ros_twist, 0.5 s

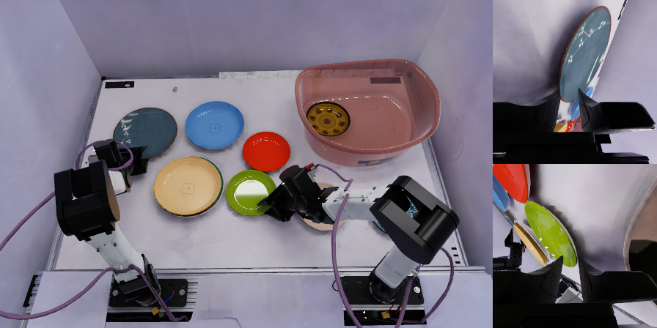R 239 -11 22, 43 49 -76, -53 -55 -65, 31. L 423 378 32, 78 8 -61, 61 5 79, 34. Camera -171 20 961, 51 2 -86, 0 -100 -3

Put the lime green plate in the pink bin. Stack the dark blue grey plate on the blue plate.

right_twist: {linear: {x: -0.014, y: -0.009, z: -0.003}, angular: {x: -0.03, y: 0.04, z: 0.00}}
right_gripper: {position: 0.000}
left_twist: {linear: {x: 0.001, y: -0.004, z: -0.011}, angular: {x: -0.01, y: 0.03, z: -0.02}}
left_gripper: {position: 0.000}
